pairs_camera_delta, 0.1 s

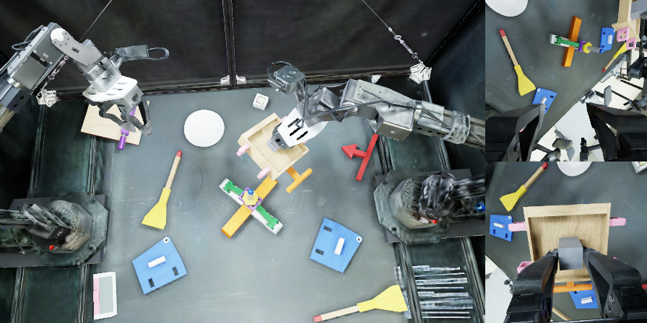R 83 -50 762, -47 24 85, 69 -51 52, 28. L -210 -65 710, 45 62 64, 74 14 -66, 51. Camera 981, -1 -32 -95

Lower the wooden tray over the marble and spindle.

R: position x=-29 y=+19 z=-49 rotation rx=+4.2 ry=-12.1 rz=-10.7 grip=-28 | L: position x=+50 y=+1 z=-38 rotation rx=-18.2 ry=+6.9 rz=-3.8 grip=-1
